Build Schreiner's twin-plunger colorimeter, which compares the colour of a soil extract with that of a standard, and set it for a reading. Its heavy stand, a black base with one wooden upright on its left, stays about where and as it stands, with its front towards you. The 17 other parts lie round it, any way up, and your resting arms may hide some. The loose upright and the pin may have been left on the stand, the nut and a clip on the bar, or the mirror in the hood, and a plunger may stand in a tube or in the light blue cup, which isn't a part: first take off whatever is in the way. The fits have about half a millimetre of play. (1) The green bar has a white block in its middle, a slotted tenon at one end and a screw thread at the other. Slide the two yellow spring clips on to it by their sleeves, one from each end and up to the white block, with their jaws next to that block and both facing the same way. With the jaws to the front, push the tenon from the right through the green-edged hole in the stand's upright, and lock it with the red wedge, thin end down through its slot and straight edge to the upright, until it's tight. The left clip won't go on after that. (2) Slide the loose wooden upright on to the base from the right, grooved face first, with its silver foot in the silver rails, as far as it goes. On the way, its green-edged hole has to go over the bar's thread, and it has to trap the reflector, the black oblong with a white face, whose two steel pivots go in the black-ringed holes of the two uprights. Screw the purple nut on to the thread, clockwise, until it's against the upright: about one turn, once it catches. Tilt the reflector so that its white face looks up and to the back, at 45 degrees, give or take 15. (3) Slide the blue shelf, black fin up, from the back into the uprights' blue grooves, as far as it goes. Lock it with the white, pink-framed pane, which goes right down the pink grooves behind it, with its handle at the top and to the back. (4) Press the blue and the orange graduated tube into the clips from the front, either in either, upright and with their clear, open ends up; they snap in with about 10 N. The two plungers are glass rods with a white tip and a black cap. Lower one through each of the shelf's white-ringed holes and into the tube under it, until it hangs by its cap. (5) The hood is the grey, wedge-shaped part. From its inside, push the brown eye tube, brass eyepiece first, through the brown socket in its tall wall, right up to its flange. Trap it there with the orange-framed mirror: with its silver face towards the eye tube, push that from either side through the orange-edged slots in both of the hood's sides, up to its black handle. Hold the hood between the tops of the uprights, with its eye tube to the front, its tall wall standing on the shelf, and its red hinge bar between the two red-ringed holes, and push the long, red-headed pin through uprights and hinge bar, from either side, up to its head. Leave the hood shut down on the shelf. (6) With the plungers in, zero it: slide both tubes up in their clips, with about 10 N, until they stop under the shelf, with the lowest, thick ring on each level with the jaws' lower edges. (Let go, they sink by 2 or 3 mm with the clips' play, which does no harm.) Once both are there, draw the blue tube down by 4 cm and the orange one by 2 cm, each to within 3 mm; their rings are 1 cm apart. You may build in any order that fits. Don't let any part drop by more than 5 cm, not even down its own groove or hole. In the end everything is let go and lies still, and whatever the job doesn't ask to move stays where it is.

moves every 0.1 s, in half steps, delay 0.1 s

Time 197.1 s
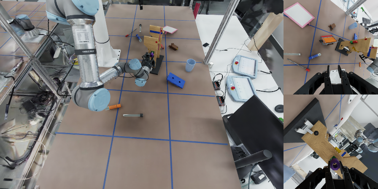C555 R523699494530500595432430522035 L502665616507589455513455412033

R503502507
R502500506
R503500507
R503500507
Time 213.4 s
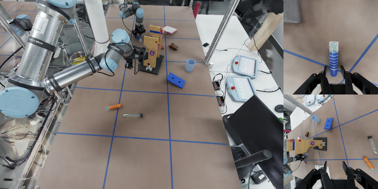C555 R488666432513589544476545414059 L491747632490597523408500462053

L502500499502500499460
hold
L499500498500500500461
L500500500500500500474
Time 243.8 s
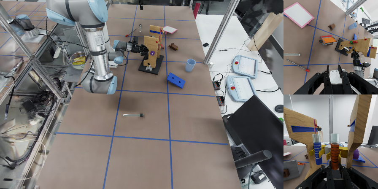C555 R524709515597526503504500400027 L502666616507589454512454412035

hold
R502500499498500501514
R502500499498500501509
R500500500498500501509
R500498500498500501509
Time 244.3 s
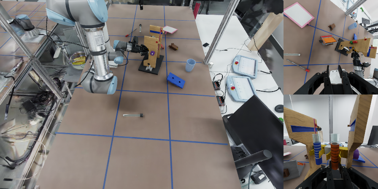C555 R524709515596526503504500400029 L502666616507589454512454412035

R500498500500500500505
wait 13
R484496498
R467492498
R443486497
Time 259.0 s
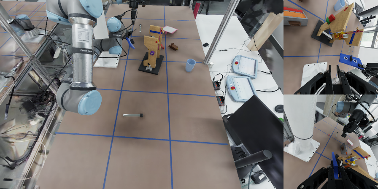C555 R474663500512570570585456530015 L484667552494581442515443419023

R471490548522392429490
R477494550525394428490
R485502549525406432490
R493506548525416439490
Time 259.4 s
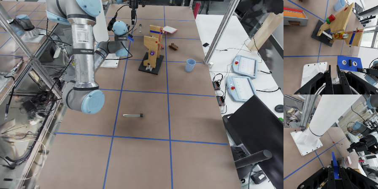C555 R470662506497563578548432556015 L484666552494581442515443419023

R505518552522434451490
R514528559518450463490
R535548574512468476490
R551564587508482486490
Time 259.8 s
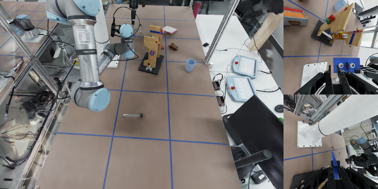C555 R470664512487557581514420559015 L484666552494581442515443419023

R552566594503490492490
R548562595501496497490
R524542583
R506524571
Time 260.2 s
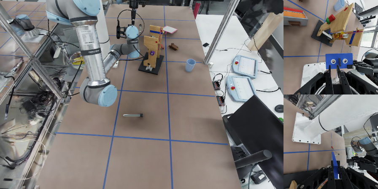C555 R476671523484556581507419558015 L484666552494581442515443419023

R496510549
R493504531
R494502517
R497502510
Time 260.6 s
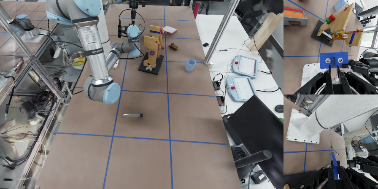C555 R477673529484556581507419558015 L484666552494581442515443419023

R498502505
hold
hold
hold
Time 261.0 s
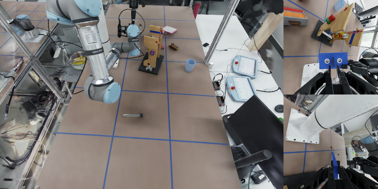C555 R476673530484556581507419558015 L484666552494581442515443419023

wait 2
L499508492499500503500
L499514486
L496530474498498505500
L494540464498498505500
L492550458498498505500
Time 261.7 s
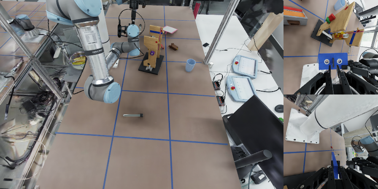C555 R476673530484556581507419558015 L484668551494581441515443420023

L493554455
L493548460
L495544465
L495536472
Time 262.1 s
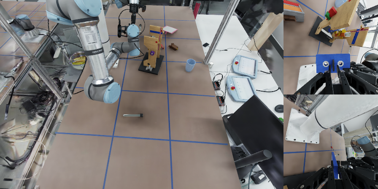C555 R476673530484556581507419558015 L484674546493580441517442420023

L495532476
L495522483
L495514487
L497508493
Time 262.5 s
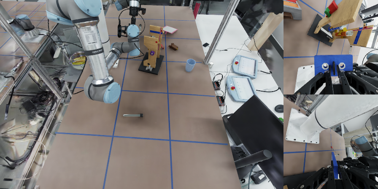C555 R476673530484556581507419558015 L483678544493580440517442420023

L498504494
L499502496
hold
hold
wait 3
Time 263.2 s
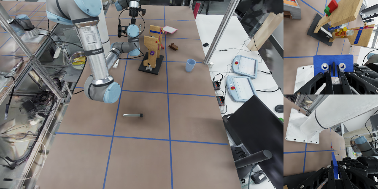C555 R476673530484556581507419558015 L483679543493580440517442420023

hold
L500500500500500500477
L500500500500500500477
L500500500500500500477
hold
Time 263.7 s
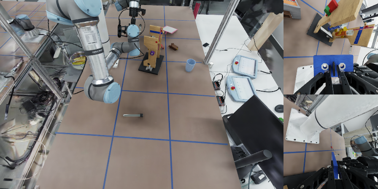C555 R476673530484556581507419558015 L483679543493580440517442420016

L500500500500500500490
L500500500500500500493
L500500500500500500493
L500500500500500500493
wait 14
R500498500502500499516
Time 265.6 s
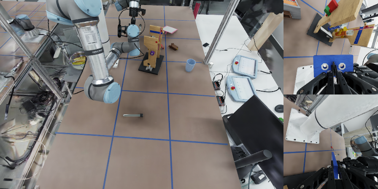C555 R476673530484556581507419558015 L483679543493580440517442420007

R500498500502500499516
R500498500502500499516
R500498500501500497516
R500502500500500500509
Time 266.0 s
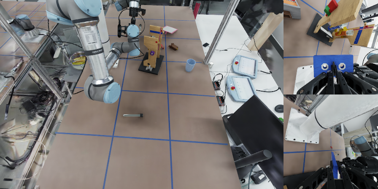C555 R476673530484555582507418557026 L483678543493580440517442420007

hold
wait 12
R504490488
R506482476
R509470458
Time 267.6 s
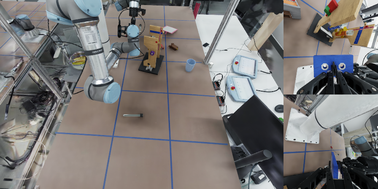C555 R476673530484556582507418557031 L483679543493580440517442420007

R512456442
R511456440
R509458445
R506470461
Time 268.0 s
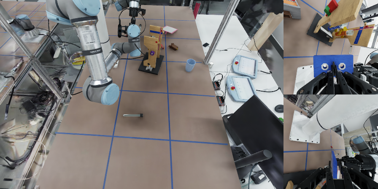C555 R478670524484556581507418557031 L483679543493580440517442420007

R503480475
R501488487
R500492494
R499494496
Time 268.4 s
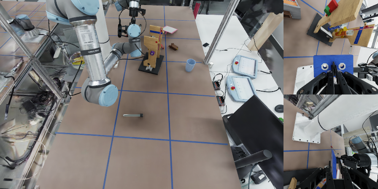C555 R478667520484556581507418557031 L483679543493580440517442420007

R499496498
hold
hold
hold
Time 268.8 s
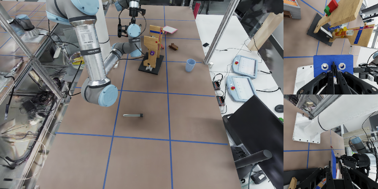C555 R478666520484556582507418557031 L483679543493580440517442420007

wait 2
R501500487497504503500 L511498496501494502493
R502502473495508509500 L522494491501490504493
R506500444487522522500 L547480482504474509493
R509500419482534535500 L570466475505460513493
R512500399475550553500 L593448468507440519493
R516500386472564565500 L608432462509426522493
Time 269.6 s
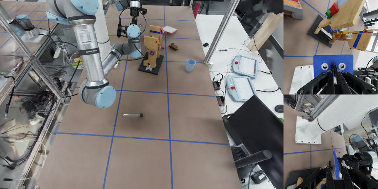C555 R479666514486558580518422560031 L487677541495580441526444422007

R514500383468576573500 L620424460510416526493
R514500383468584577500 L627420457511410528493
R514500387469590581500 L634422454511408528493
R515500391469594581500 L638426452512406530493
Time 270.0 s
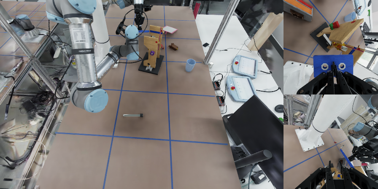C555 R481666501491564576555440558031 L501668536506583444556451433007

R515500395472596582500 L642434451512406530493
R514500398474600581500 L646440451512406530493
R513500401476602580500 L648450451512406530493
R512500403477604578500 L650456450511404528493
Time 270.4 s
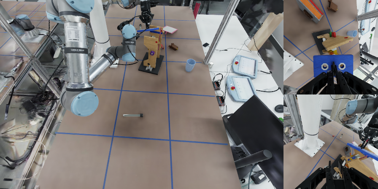C555 R482666488497571570590471534031 L517661529515587453583463458007

R512500403479606577500 L650466450511406528493
R512498405480608574500 L648474451511406528493
R512498405483610573500 L643484453511408528493
R510498406485610572500 L638492452511410528493
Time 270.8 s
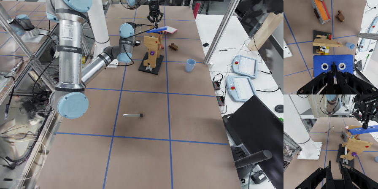C555 R484666476502578563600504492031 L535657523520591464597475492007

R510500406488612569500 L633502455511412528493
R512500403490612568500 L627510457511412528493
R511500401491614566500 L623522458511408528493
R512500399493614565500 L621532459512404530493
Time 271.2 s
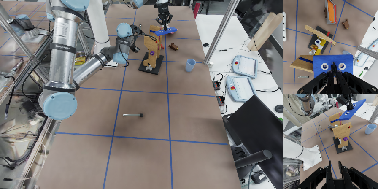C555 R485666465506582557580529448031 L551657517520595477595487528007

R511498397494616562500 L610544463512398532493
R512498392495616560500 L601554467512396532493
R513498390497612557500 L574562475512398532493
R511498386497606553500 L550568485512400532493
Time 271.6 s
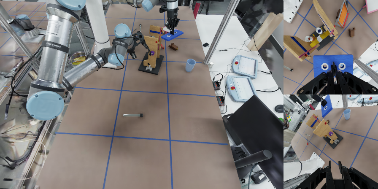C555 R486666453510586550538544418031 L564663512514598489577496563007

R511500391499592546500 L514566497511408528493
R510500395500580539500 L486562508510416526493
R509500413501562530500 L459546516510434520493
R508502426500548522500 L441532519507450517493
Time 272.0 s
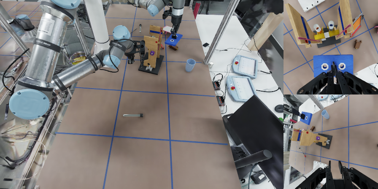C555 R488665440512588545494546412031 L567671512505600497548500588007

R506502448500530515500 L434520519504468511493
R502502467499518509500 L439512520502480506493
R502502482500510504500 L455508517501490504493
R500502489 L470506512
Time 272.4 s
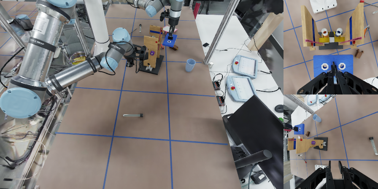C555 R489665433513589544478545414031 L560674513500600500533500595007

R500502494 L484504508
R500502496 L491504506
L497502503
hold
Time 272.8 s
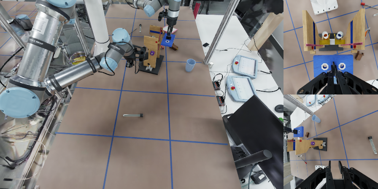C555 R489665433513589543476545414031 L558674514499600500531500595007

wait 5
L494500502
L487500505502498499493
L481500505
L475500508
L473500508
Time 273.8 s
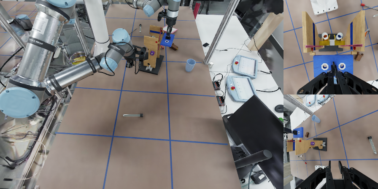C555 R489665432513589543476545414031 L556674515499600501531500595007

L471500509
L475500508
L479500506
L483500505
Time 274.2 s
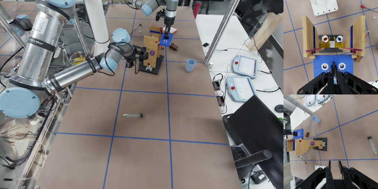C555 R489665432513589543476545414031 L553674516499600501530499595007

L486500503
L484500504
L483500505
L479500506
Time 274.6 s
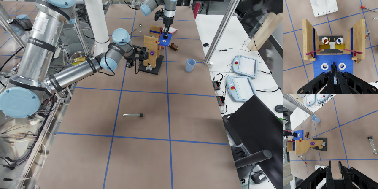C555 R489665432513589543476545414031 L551674517499600501530499595007

L475500508
L471500509
L469500510
L469500510
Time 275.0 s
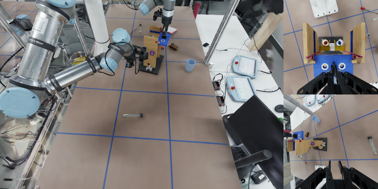C555 R489665432513589543476545414031 L548674517500600501530499595007

L469500510
L469500510
L469500510
L468500511
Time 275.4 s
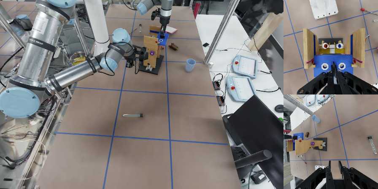C555 R489665432513589543476545414031 L545674519500600501530499595007

L468500511
L468500511
L468500511
L469500510
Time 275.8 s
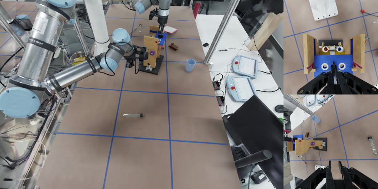C555 R489665432513589543476545414031 L541674520500600501530499595007

L469500510
L469500510
L469500510
L469500510
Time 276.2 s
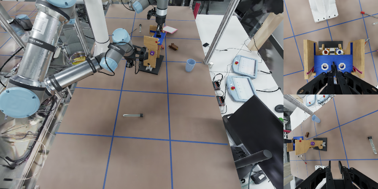C555 R489665432513589543476545414031 L537674521500600501530499595007

L469500510
L477500507
L484500504
L490500502
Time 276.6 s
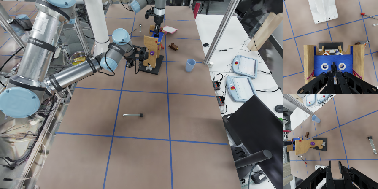C555 R489665432513589543476545414031 L534674522500600501530499595007

L494500502
hold
hold
hold
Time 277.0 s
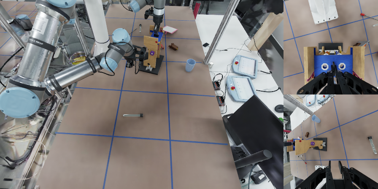C555 R489665432513589543476545414031 L533674522500600501530499595007

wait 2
L500500500
L498500501
L496500501
L494500502
L493500503
L493500503
L492500501
L492500501
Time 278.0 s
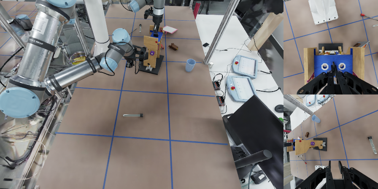C555 R489665432513589543476545414031 L532674523499600501530499595007

L492500501
L493500503
L493500503
L493500503
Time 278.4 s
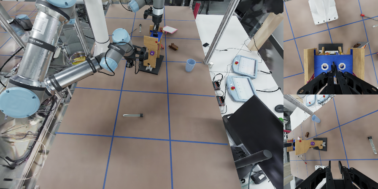C555 R489665432513589543476545414031 L531674523499600501530499595007

L493500503
L492500501
L492500501
L492500501
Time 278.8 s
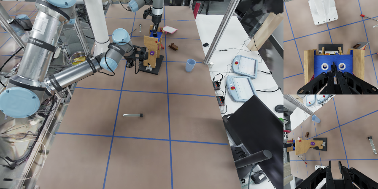C555 R489665432513589543476545414031 L530674523499600501530499595007

L492500501
L490500502
L490500502
L490500502
